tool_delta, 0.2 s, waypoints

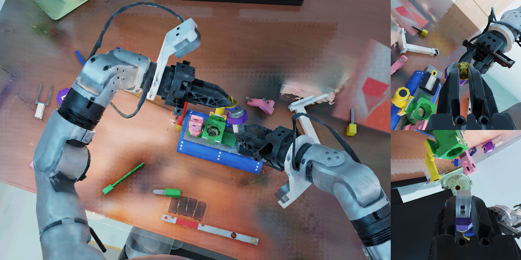R 82 807 182, -71 54 45, -69 -40 -60, 17. L 47 756 226, 95 24 -22, 0 -68 -73, 10. Camera 961, 0 97 23, 100 0 0

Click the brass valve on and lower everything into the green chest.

R500500500499500500483 L501499501500500500490
